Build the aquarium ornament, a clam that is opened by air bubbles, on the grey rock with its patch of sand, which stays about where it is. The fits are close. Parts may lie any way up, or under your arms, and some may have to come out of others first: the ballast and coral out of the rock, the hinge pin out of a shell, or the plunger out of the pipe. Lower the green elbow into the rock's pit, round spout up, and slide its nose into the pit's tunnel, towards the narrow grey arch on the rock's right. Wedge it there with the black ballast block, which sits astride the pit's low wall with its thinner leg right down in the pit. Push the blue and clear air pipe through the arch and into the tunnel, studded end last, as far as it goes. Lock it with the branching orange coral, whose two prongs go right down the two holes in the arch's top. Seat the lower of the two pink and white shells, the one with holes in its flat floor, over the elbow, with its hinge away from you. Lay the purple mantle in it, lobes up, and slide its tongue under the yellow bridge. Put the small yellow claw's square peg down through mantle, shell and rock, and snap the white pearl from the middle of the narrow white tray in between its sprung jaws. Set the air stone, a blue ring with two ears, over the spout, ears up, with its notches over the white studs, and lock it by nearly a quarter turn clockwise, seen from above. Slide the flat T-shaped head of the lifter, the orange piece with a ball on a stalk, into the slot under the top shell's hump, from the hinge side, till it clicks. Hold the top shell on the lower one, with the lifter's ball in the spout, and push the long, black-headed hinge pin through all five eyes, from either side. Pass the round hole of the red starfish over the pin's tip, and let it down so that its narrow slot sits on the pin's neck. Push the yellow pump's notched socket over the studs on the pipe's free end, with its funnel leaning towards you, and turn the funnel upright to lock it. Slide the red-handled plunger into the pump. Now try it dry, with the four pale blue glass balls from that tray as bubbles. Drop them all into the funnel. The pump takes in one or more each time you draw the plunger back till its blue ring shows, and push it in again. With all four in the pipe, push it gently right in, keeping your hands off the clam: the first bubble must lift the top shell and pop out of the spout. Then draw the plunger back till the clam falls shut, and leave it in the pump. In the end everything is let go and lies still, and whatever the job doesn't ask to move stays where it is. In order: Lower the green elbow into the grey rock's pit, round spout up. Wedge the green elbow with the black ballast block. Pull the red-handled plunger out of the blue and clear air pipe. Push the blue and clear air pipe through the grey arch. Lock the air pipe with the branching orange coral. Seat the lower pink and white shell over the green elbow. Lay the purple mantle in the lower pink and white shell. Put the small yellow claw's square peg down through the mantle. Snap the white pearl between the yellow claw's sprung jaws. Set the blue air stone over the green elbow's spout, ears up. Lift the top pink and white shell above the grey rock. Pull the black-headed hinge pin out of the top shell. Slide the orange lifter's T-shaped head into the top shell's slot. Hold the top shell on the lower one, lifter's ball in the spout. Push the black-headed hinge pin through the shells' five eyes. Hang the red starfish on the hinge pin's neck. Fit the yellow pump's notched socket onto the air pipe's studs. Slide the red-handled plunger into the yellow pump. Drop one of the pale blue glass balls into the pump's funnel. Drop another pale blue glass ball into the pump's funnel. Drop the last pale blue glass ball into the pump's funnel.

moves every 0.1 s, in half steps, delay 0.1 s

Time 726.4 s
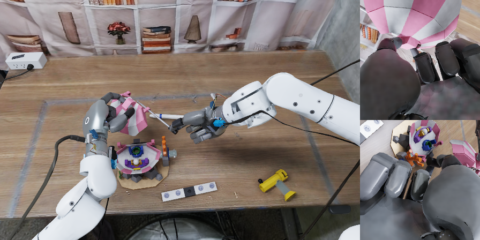C555 R498667358412541477468412466012e610609303 L463661377555553565423501564018e409658242

R511496483
R513496483
R511496485
R509496489
R507496489
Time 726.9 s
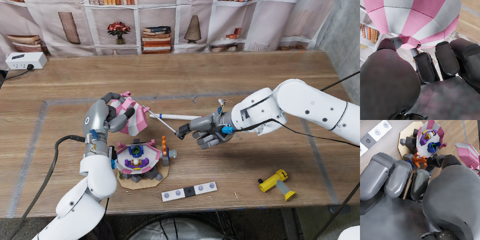C555 R502667354412541477467412466012e614608298 L463661377555553565423501564018e409658242

R507496489
R507496491
R509496491
R507496493
R500496496
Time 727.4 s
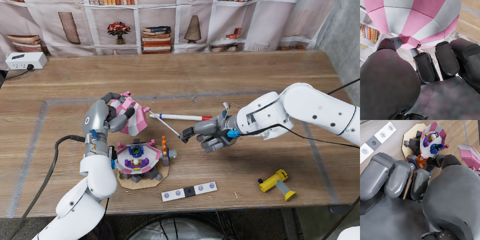C555 R505667351412541477467412466012e617606295 L463661377555553565423501564018e409658242

R498496500
R498496500
R498496500
R496496500
R496496500
R498496500
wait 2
R509498491
R520498482
R534504483504498496500
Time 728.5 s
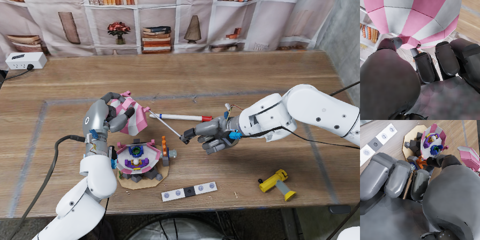C555 R507666349412541477468412465012e619605292 L463661377555553565423501564018e409658242

R541508487508494495500
R548518500517490491500
R553526511523486488500
R553532517525484486500
R552536521525482486500
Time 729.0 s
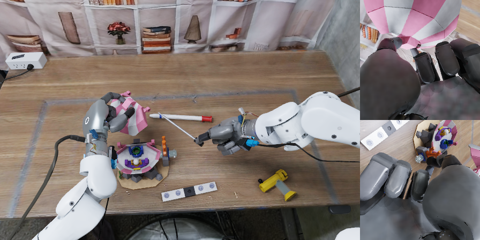C555 R519670351418552476466423447012e624601283 L463661377555553565423501564018e409658242

R552542521525482486500
R555546519525484486500
R553552517525484486500
R553554517525482486500
R535534509515490493500
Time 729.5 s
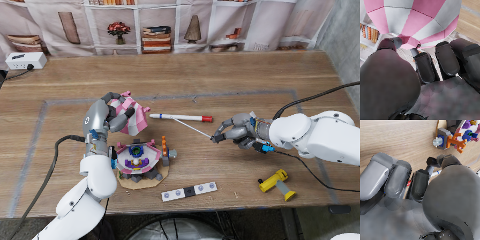C555 R529678357428566478468442425012e626601276 L463661377555553565423501564018e409658242

R543534518517492491500
R552542526523488488500
R541536516515492491500
R541540512515492491500
R548544524523488488500
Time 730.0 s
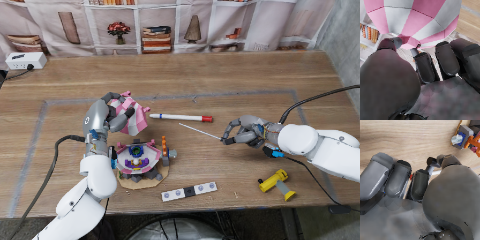C555 R538686362436575483474458413012e627606269 L463661377555553565423501564018e409658242

R541540516513492491500
R539544513513492493500
R546550522523488490500
R543548514515492491500e496536480
R543552510513492491500e494548477
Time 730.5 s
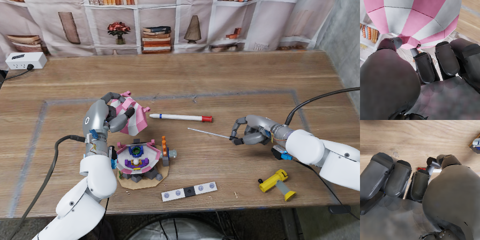C555 R548696367445583491482477404012e627611266 L463661377555553565423501564018e409658242

R544544520519492492500
R548544522517494491500
R537540515513494493500
R529532513511496493500e489540487
R525526512508496495500e487540485
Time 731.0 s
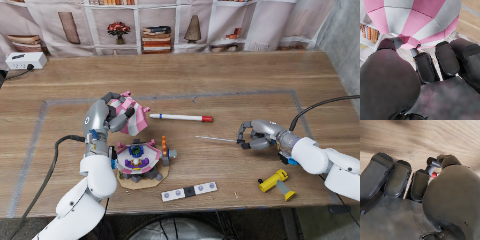C555 R555704371451587499490493401012e625620263 L463661377555553565423501564018e409658242

R523520510506498497500
R523516510506500497500
R517514508506500499500
R514516505504498498500e491526491
R515516507504498496500e489528491
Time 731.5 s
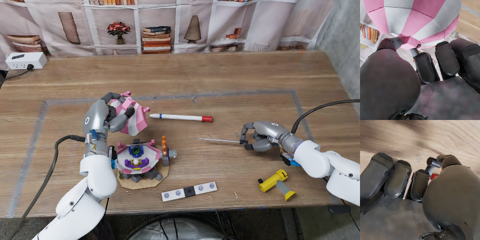C555 R558708372452588502492498400012e623625261 L463661377555553565423501564018e409658242

R517512509504500496500
R515508507
R508504503
R504504502
R504504500
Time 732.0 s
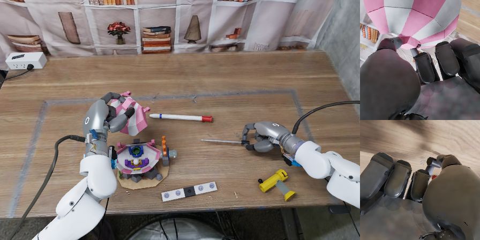C555 R560710373454589503493500400012e622629260 L463661377555553565423501564018e409658242

R504504500
R504502500
R504504500
R504502500
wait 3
R500510500502498500500
R500518500504498500500
R500520498504498502500
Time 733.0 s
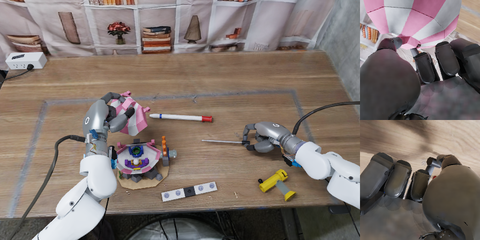C555 R560711373454589504494501400012e621629261 L463661377555553565423501564018e409658242

R500518500504498502500
R500512502
R500510500
R498510500502498500500
R498514500
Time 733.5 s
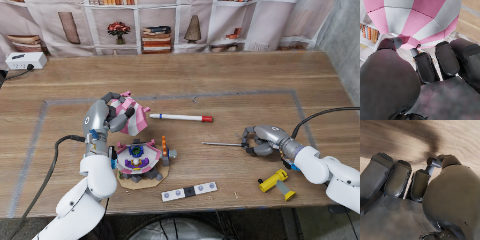C555 R560715373454588505495504400012e620632261 L463661377555553565423501564018e409658242

R498510500
hold
hold
hold
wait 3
R500500500502500500514
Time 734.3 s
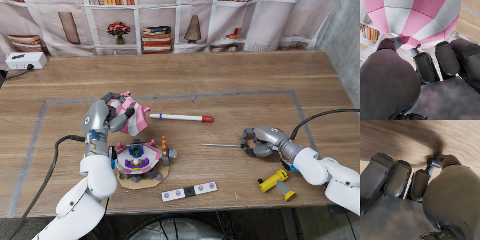C555 R560716373453588506496504400012e619633261 L463661377555553565423501564018e409658242

R500500500502500500514
R500502498500500500507
hold
hold
hold
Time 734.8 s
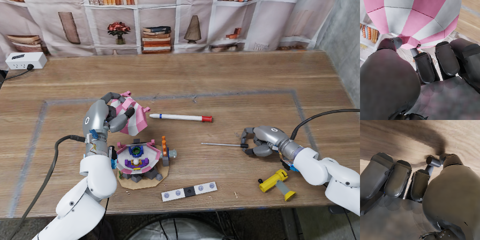C555 R560716373453588506496505400020e619633261 L463661377555553565423501564018e409658242

R508486499
R516472499
R528460500503502494500
R534458497505504488500
R543464492510510481500
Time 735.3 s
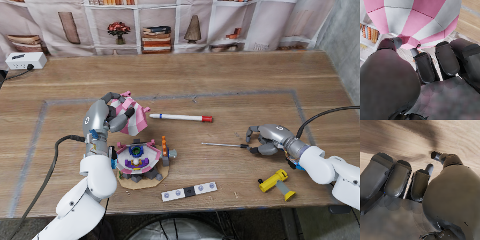C555 R565711372456590507494505400020e622628259 L463661377555553565423501564018e409658242

R547472488514512475500e520462458
R546480482512516473505e512478449
R552480484512522473505
R553476488514524473500
R547480486512526475500e496516451
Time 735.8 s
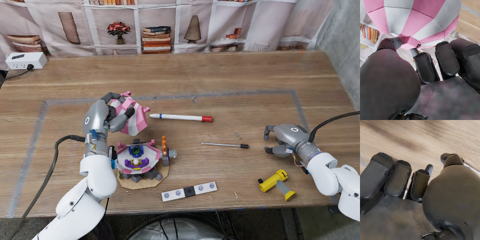C555 R579706370481595522482519404024e626620250 L463661377555553565423501564018e409658242

R548484484510530479500e488538451
R547482486511534483500
R545482490511534485505
R541488487507534487505
R539488489507536491500
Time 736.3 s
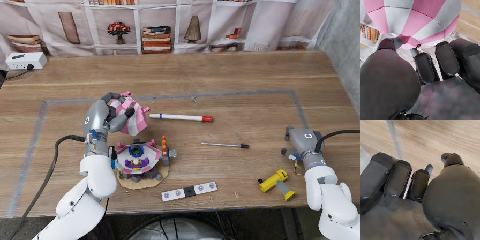C555 R594702367508594533460533415027e624626242 L463661377555553565423501564018e409658242

R541484491509536493500e473552506
R539488489506538495500
R541490491504540496500
R539488495506538499500
R541486495506538501500e445570505
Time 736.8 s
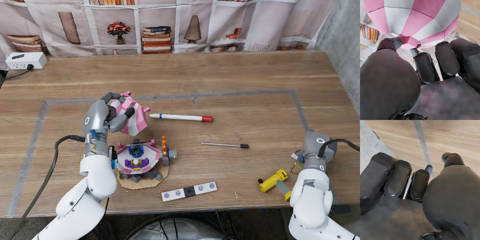C555 R607699364526591532436541435028e617638245 L463661377555553565423501564018e409658242

R545488494504538502505e421588485
R553498486503542506505
R559496489503544508500
R561488495505544506500e416558521
R559488495505542508500
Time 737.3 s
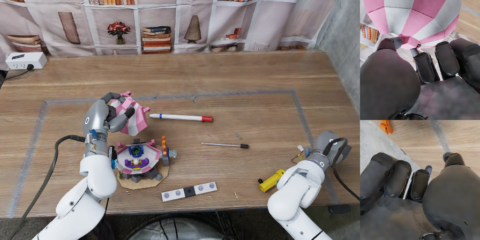C555 R620695361534591525416541466032e597656247 L463661377555553565423501564018e409658242

R559490493503540510500
R561482495505540512505
R559484495505542514505e431524552
R561482495505542514500e427520558
R563486493505540516500
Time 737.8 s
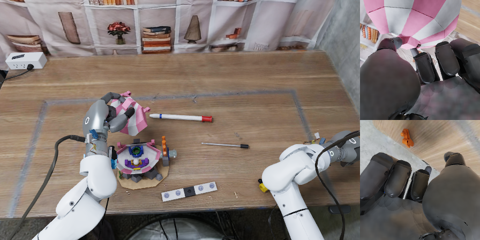C555 R631693359532593516406533495036e582664256 L463661377555553565423501564018e409658242

R567482492505540514500
R565482491505540516500e445494580
R561484493506538519500e443486585
R565484489506540519500
R571482486504540518500
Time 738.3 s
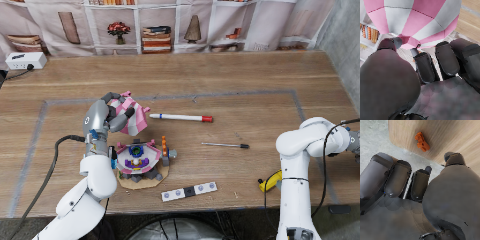C555 R645690357523597510406520527036e569662275 L463661377555553565423501564018e409658242

R567484490506538521500
R565488489506536521500e488444599
R565490489504536520500e491434602
R549524492504528518500
R539548493505520512500
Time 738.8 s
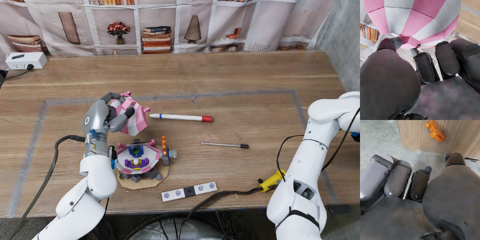C555 R663688354510599508418504556036e567651297 L463661377555553565423501564018e409658242

R517544493501510508500
R506532497e482484521
R504532500e472488520
R496540500
R504528494
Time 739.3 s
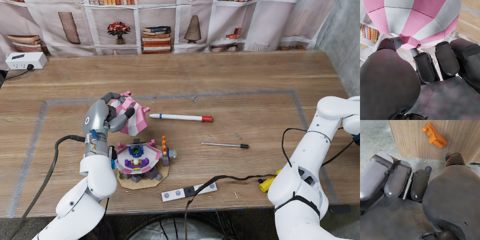C555 R664698353507599508420501559036e567646302 L463661377555553565423501564018e409658242

R502522498
R502516498e481486516
R502514496e476484520
R498518500
R502514496
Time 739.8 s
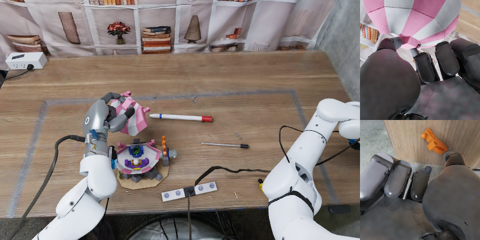C555 R664703353507599508420501559036e564645304 L463661377555553565423501564018e409658242

R502514500
R502508500e489486515
Re489486515
hold
R502500496
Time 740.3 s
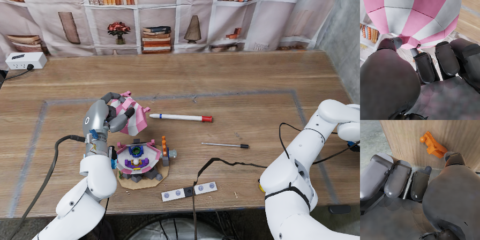C555 R664706353507599508420501560036e562643306 L463661377555553565423501564018e409658242

hold
hold
hold
hold
hold
hold
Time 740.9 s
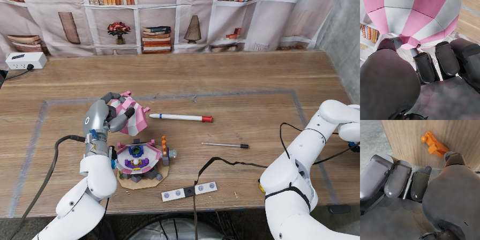C555 R665706353507599508420500560036e563643306 L463661377555553565423501564018e409658242

hold
R502514504500502500500
R502526504
R498528502
R500524500e499484514
R502520500e499482516
R496524502
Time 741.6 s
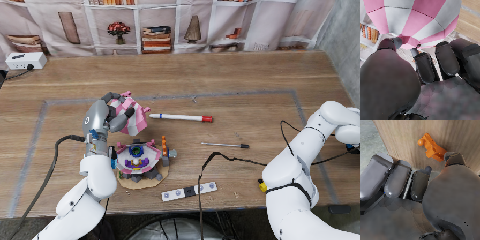C555 R666710354508599508420501561036e563642307 L463661377555553565423501564018e409658242

R496520500
R498516500
R502512502
R500516502e505486510
R500512502e501486512
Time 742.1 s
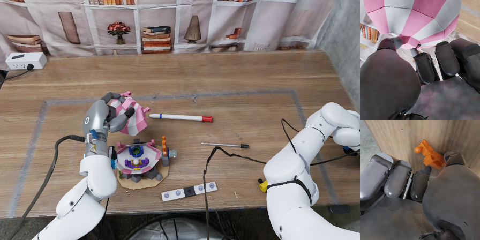C555 R666714354507599508421501561036e564640309 L463661377555553565423501564018e409658242

R496510500500502502470
R496506500500502502470
R498502500500500502491
hold
hold
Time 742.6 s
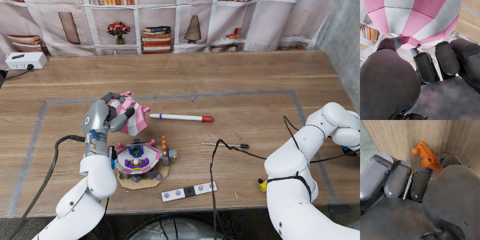C555 R665715354507599508421500561014e563639310 L463661377555553565423501564018e409658241

hold
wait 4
R513486491500500498490 L513502487499506486500
R526470482 L524506474496512472500
R547470470501500492490 L522506472496512472500
R561480465501498490490 L516500477498508476500
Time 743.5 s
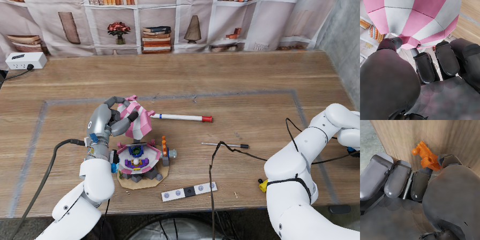C555 R669712352507599508421501561014e563640309 L467662373564547560428511568018e409658237

R560490461501498490490 L514500481498508478500
R560488461501498490490 L514500481498508480500
R500500500500500500490 L500500500500500500500
R500500500500500500490 L500500500500500500500
R512496497 L506494499
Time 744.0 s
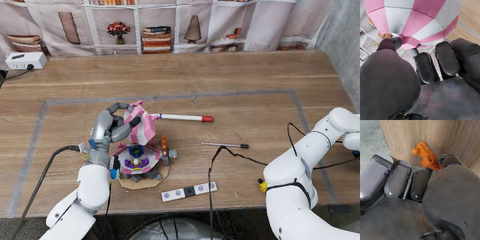C555 R671711350509599509420502560014e563642307 L470663370573540556433521571018e410658232

hold
hold
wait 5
R480478504 L523488488499508488500
R459458509 L548478474496514478500
R469464509 L536482481497510484500
